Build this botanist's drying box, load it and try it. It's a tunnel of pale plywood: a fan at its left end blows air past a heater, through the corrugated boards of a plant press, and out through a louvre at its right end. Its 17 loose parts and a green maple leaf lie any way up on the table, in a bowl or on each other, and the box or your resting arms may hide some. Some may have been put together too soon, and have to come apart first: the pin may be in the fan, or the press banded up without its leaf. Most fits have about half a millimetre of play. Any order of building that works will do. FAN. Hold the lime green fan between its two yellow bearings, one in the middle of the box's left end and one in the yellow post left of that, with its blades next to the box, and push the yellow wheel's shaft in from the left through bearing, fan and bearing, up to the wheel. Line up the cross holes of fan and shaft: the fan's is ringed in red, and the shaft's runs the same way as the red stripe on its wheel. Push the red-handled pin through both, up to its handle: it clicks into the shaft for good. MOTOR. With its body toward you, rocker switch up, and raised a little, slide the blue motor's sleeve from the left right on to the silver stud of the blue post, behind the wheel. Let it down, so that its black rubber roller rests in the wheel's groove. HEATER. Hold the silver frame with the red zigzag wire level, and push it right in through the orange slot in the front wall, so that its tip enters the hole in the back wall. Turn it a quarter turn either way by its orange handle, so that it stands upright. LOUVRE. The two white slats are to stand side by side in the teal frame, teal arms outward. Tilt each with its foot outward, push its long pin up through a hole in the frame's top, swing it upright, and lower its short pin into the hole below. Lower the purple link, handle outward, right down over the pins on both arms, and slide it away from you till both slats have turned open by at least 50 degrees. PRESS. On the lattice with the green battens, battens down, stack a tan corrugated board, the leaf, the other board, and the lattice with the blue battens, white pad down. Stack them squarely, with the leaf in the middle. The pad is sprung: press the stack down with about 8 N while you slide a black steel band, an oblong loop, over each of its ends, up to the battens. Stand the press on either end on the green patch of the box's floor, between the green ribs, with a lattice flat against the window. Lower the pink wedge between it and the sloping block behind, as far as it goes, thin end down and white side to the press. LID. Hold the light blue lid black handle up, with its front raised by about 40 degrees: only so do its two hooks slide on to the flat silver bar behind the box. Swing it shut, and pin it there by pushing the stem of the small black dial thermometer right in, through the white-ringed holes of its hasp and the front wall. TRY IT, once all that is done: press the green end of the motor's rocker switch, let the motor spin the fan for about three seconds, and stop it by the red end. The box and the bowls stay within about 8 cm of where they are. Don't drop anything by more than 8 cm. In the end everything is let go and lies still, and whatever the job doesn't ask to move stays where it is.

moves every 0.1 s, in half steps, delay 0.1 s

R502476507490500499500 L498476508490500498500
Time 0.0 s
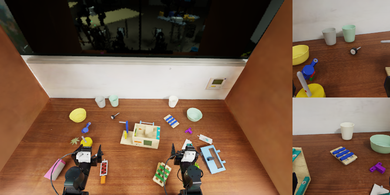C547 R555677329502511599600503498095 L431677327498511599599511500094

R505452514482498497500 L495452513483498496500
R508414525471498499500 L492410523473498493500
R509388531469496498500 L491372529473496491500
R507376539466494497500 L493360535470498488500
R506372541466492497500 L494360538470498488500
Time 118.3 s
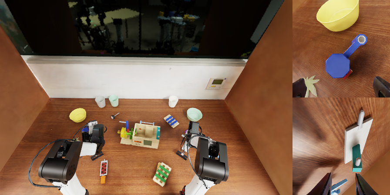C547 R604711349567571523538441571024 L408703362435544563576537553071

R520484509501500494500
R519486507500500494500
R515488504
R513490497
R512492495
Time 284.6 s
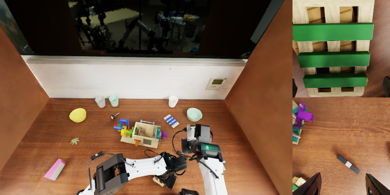C547 R561673328498587550600500504045 L528714295501600500583499445091

L496506499
hold
hold
hold
L502498500500500500468
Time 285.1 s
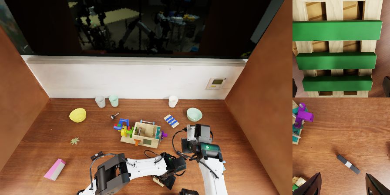C547 R561673328498587550600500504045 L527715295499600499583500445091

L501498502500500500468
L501498502500500500485
L501498502500500500494
L502498500500500500494
L502498500500500498494
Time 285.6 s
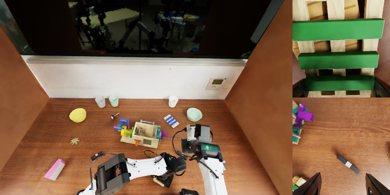C547 R561673328498587550600500504045 L527715295499600499583500445066

L501498502500500498504
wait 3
L509470506503500495500
L516440510505500489500
L516442510505500489500
L521446507505500487500
L519452505505502489500
L518454503505502489500
L518456503505502489500
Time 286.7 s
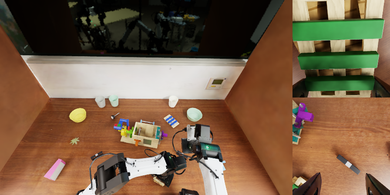C547 R561673328498587550600500504045 L528714296499600499584500445066

L518458503505502489500
L516462502504500491500
L510474501502500492500
L502492499
hold
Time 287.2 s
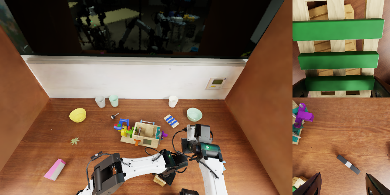C547 R561673328498587550600500504045 L530707296505600501583496445066

L497506497
L497506497
L497506497
L496506499
L496506499
L497506497
L497506497
L496506499
L496506499
L496506499
L496504499
L496504499
L496504499
L498504500
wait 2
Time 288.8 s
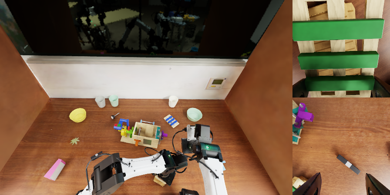C547 R561673328498587550600500504045 L530708296504600501583497445066

L486526490499502510500
L471552482496502522500
L468560481496504524500
L471516493505506514500
L471464507516508502500
L464436526531510491500
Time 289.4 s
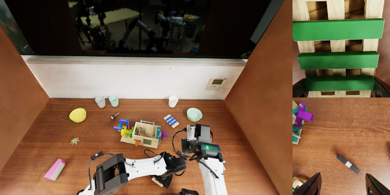C547 R561673328498587550600500504045 L525713294496600499583503444066

L459420541545514487500
L448428549551518486500
L439444553553518493500
L448464542543514501500
L449462545543512501500
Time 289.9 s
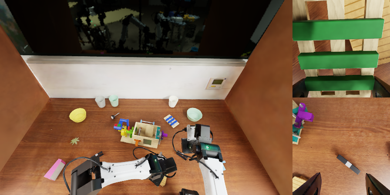C547 R561673328498587550600500504045 L512701300504597524579512440066

L446458550546512499500
L449460545539510500500
L446452550544512499500
L441454553548512500500
L444460548541508502500
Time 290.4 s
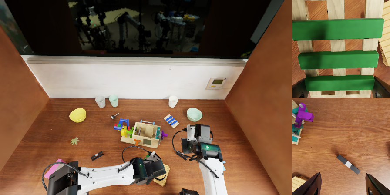C547 R561673328498587550600500504045 L502696305510589544576522438066

L442454549543508503500
L438454550547510502500
L446460542540508504500
L442456543542510507500
L437456546546510506500
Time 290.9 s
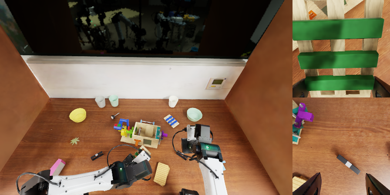C547 R561673328498587550600500504045 L493690311516577561574532440066

L443464537539508508500
L441458538541508508500
L436458541543510509500
L442466533536506511500
L442464533538510512500
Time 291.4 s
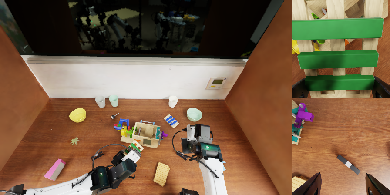C547 R561673328498587550600500504045 L482683318523559577573542446066

L442466533539512510500
L448474524532510512500
L463478517528514513500
L473484518524514512500
L471482517522512510500
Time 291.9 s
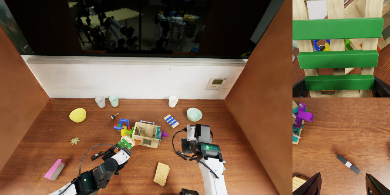C547 R561673328498587550600500504045 L471677323526540588571553455066

L480484513518512509500
L490490508512512509500
L489484512515514506500
L481474516522514504500
L489478512517512504500
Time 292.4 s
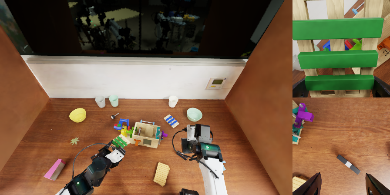C547 R561673328498587550600500504045 L465673327528530591570559460066

L503490503509512506500
L513498499503510505500
L508498500501506502500
L506498501
L504496501
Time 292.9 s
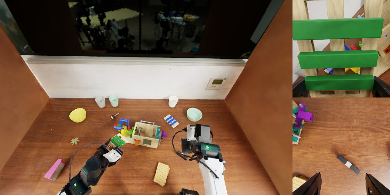C547 R561673328498587550600500504045 L464671327531525592568562460066

hold
hold
R501490504502498499500
R502480509505498497500
R485484511495500503505
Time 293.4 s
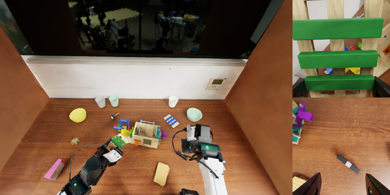C547 R561673328498587550600500504045 L464671327532525591567562460066

R465488514485500509505
R443484521479502517509
R429480521476506523507
R443476521485508519500
R439474521484510521509
